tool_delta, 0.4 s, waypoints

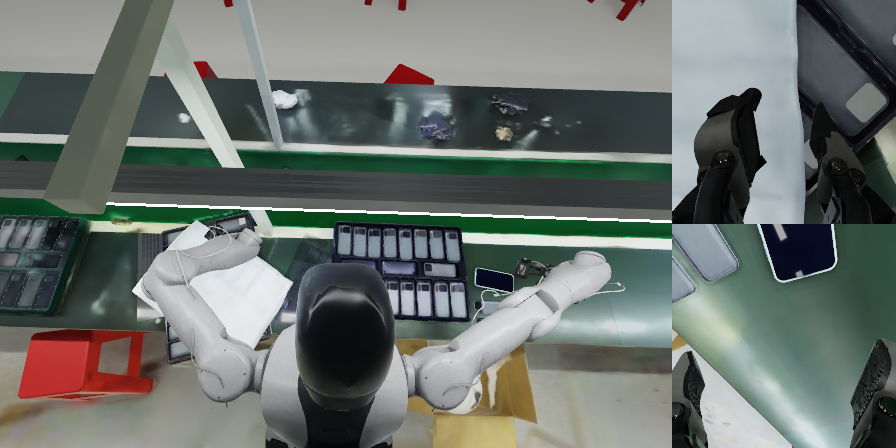R 748 1159 230, -8 100 4, 45 0 89, 105. L -412 1255 405, -45 85 28, 52 0 85, 32. Camera 1323, 1 93 37, 100 -1 0

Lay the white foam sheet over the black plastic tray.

R500500500500500500501 L481501531499499502499
